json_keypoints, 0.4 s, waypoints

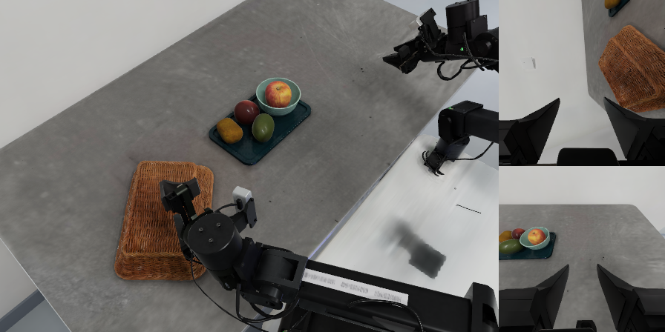R 228 -350 176, 81 -3 -58, -4 -100 0, 48. L 293 322 234, 95 -15 -29, -28 9 -96, 77. Camera -29 486 814, 38 -44 -81, -75 -66 0
{"right": {"points": [130.5, -345.8, 246.1, 229.4, -315.6, 176.1, 226.7, -383.7, 176.2]}, "left": {"points": [179.5, 339.9, 269.0, 279.5, 326.6, 187.8, 306.6, 317.8, 280.8]}}

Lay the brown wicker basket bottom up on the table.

{"done": true}
